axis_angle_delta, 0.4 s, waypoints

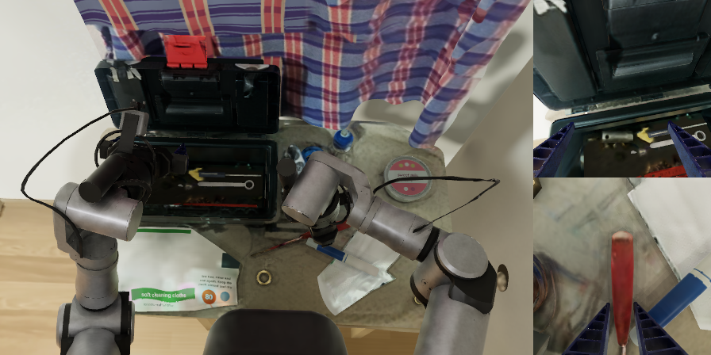R 411 -130 19, 7 -19 -98, -94 -34 0, 27. L 534 219 204, 80 -13 -59, -17 -99 -2, 103. Camera 67 -15 1090, 40 1 -91, 3 -100 0

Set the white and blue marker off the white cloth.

right position: -1.3 -0.1 4.2; rotation: 0.26 0.01 -0.97 8.0; gripper: 2.7
